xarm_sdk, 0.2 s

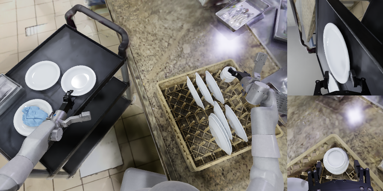R 750 -296 172, 80 4 -59, -2 -99 -10, 71. L 450 554 95, 91 11 -41, -40 -6 -91, 48. Camera 121 80 1026, 41 9 -91, 22 -98 0
right.set_servo_cartesian([750.3, -296.0, 172.0, -170.6, -52.9, -8.8])
right.set_gripper_position(850)
left.set_servo_cartesian([449.9, 554.3, 94.9, -114.0, -0.7, -82.8])
left.set_gripper_position(573)

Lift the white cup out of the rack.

right.set_servo_cartesian([761.5, -283.9, 183.9, -177.3, -53.4, -4.9])
left.set_servo_cartesian([449.8, 554.4, 95.0, -113.9, -0.8, -82.8])
left.set_gripper_position(578)
